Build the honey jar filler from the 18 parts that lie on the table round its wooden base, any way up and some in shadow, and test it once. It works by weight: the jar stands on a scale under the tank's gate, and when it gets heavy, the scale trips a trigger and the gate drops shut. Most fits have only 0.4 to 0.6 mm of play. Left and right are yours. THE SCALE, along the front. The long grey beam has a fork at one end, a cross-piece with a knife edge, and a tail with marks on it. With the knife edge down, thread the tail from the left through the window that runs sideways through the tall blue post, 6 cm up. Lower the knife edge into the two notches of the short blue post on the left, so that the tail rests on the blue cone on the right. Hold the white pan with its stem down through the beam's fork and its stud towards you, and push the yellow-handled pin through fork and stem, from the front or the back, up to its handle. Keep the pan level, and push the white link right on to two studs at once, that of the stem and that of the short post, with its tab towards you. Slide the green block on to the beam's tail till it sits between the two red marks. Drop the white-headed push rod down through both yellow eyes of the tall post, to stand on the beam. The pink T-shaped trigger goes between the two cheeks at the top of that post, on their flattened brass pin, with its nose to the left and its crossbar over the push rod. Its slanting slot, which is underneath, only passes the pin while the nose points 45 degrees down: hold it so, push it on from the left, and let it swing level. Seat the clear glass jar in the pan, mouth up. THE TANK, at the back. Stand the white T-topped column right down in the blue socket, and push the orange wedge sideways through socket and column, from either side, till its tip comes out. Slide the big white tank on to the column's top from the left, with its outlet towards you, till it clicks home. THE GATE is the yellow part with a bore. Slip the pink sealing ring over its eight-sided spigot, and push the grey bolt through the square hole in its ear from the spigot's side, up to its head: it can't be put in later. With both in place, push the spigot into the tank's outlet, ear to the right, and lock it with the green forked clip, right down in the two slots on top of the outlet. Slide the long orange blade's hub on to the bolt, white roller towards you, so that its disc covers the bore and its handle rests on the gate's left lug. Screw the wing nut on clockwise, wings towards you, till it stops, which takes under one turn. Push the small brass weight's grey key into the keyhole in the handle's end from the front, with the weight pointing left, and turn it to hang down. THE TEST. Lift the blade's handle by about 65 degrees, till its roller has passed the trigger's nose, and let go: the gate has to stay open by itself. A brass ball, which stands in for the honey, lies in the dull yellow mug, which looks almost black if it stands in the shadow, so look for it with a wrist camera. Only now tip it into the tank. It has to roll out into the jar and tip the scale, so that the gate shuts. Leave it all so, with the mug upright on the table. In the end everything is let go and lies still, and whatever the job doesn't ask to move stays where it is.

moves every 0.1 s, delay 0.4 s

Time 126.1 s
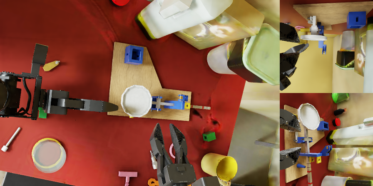C569 R595691231503551586599509491038e668634138 L557688241599500489500400501023e455628207

R561504502503501493500e512486461
R567504498503499491500e512481460
R571504493501497489500e512474461
R574503488499496486500e511468463
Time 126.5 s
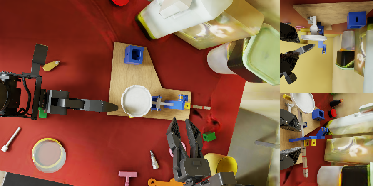C569 R614692233507547588599505490038e672631124 L557688241599500489500400501023e455628207

R573500484497493484500e510463467
R569499481495490482500e509457473
R565497479493487480500e508452480
R558495479490484479500e506449489
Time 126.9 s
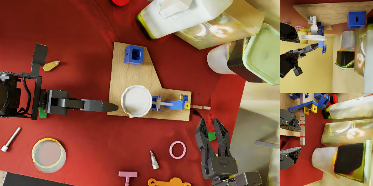C569 R637693231508545589600492495038e676621112 L557688241599500489500400501023e455628207

R551493481488481479500e504447497
R541492483486479480500e502446507
R530495484482475479500e501443520
R522496487479472478500e499444531
